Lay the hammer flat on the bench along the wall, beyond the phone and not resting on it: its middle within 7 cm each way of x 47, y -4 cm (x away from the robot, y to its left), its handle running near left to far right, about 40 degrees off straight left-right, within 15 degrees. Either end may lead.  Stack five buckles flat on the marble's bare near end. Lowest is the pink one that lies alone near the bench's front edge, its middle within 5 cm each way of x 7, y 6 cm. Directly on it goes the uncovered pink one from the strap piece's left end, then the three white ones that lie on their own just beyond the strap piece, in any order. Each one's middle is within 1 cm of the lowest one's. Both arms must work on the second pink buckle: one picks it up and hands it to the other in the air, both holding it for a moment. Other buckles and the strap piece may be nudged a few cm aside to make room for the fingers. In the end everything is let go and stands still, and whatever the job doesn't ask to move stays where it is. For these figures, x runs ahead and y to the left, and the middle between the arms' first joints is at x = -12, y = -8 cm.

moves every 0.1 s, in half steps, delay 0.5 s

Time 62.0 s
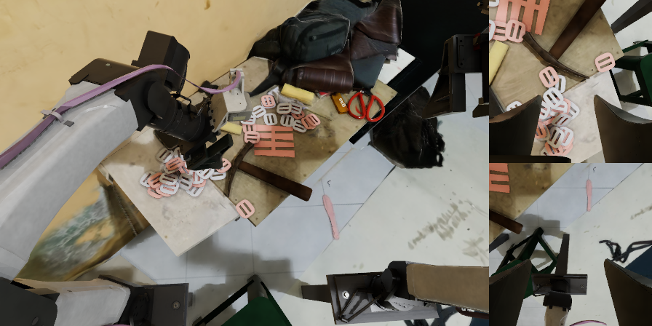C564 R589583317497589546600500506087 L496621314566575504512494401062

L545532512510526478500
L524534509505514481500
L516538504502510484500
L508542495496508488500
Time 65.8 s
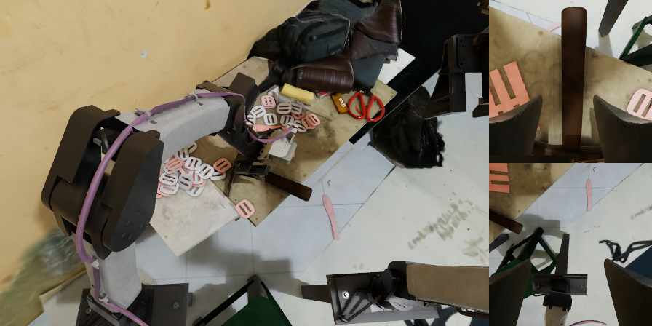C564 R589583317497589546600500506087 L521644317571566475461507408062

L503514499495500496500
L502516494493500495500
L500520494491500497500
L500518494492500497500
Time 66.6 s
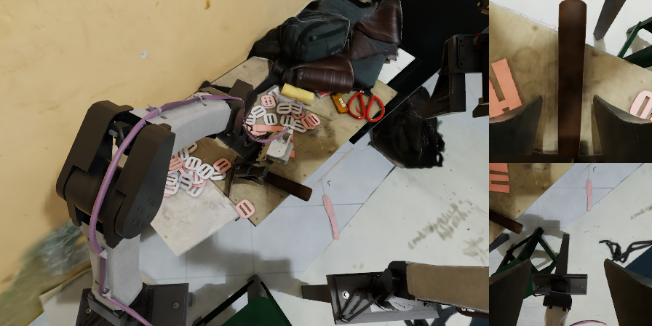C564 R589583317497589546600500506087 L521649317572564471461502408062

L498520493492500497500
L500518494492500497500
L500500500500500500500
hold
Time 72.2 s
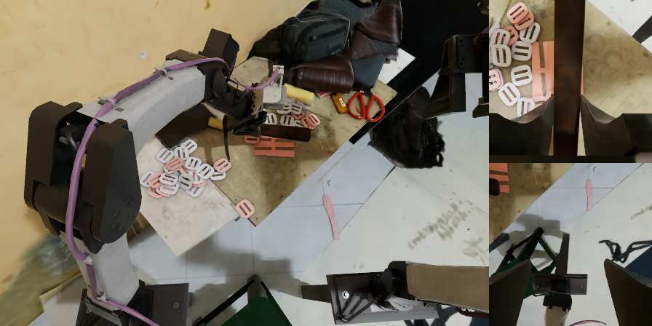C564 R589583317497589546600500506087 L514628344577563509504510401029

L448510653493422491490
L454510636498434493490
L458508619500444494490
L471516583505466493490
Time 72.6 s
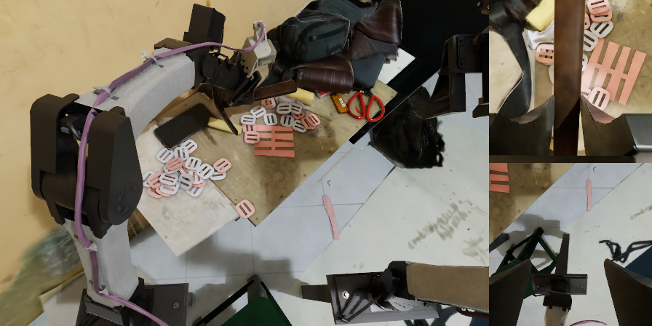C564 R589583317497589546600500506087 L508627366569562538544505411029

L480524554507482494490
L487528536508494495490
L490530528508500496490
L490530520505502498490
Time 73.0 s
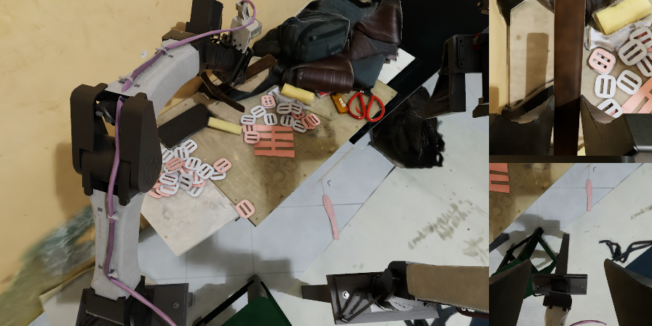C564 R589583317497589546600500506087 L501633388552563557574500432029

L490534515
L491524512
L494514511505502498490
L495504509505502498490
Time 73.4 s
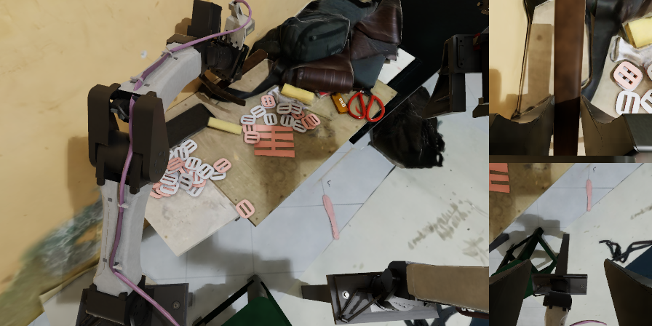C564 R589583317497589546600500506087 L499637393550562561577500436029

L495504507505504498490
L496504505
L496504505
L496504505
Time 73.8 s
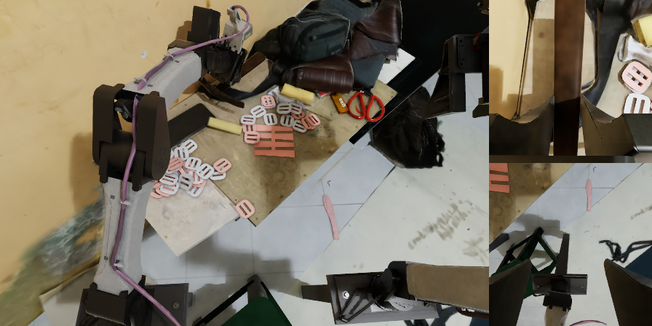C564 R589583317497589546600500506087 L499641394550562560577500436029

L496504505
L494504504
L497502503
hold
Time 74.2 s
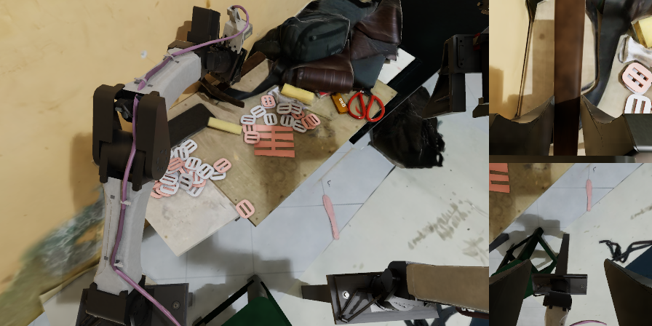C564 R589583317497589546600500506087 L499641394551562560577500436029

hold
hold
L500508500
L498514499497500501490
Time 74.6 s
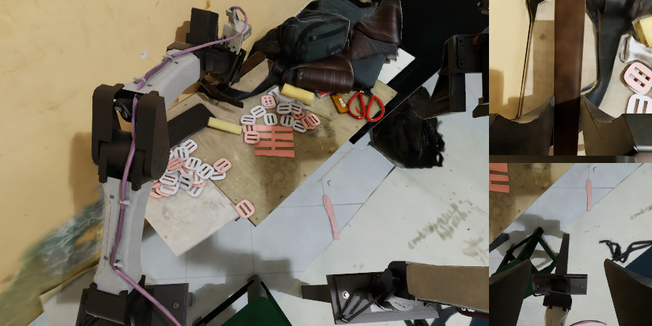C564 R589583317497589546600500506087 L498641394552561561576500435029

L499516497
L499518497
L496520499
L496520499497500503490
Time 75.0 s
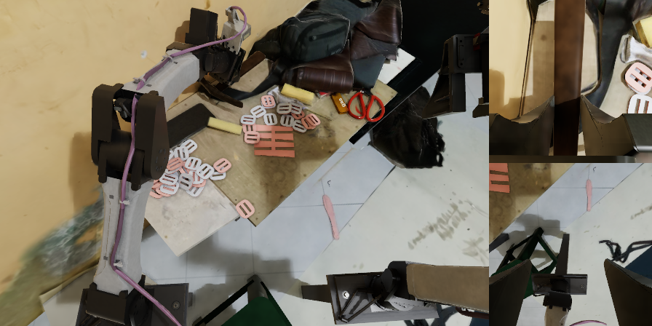C564 R589583317497589546600500506087 L498641395552560561576500435029

L498522499
L498522499495500502490
L498518499
L498516499
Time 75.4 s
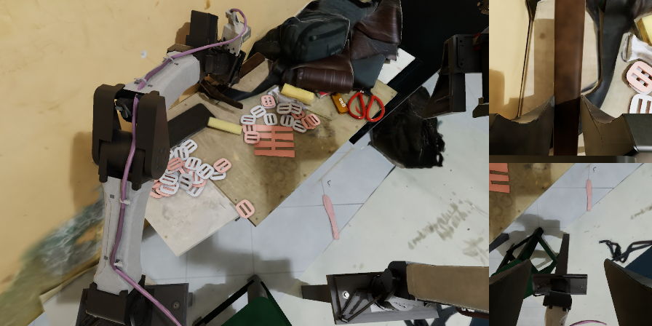C564 R589583317497589546600500506087 L498643394552561560576500435029

L498514499
L498510499497500501490
L498516499
L498520499496500500490
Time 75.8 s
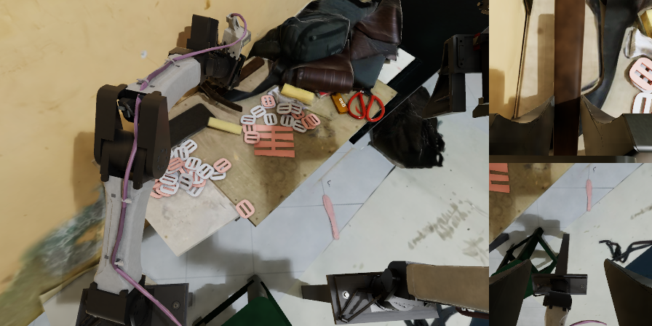C564 R589583317497589546600500506087 L498647394552562559576499435029

L499518497
L498516499496500500490
L498514499
L498514499496498500490
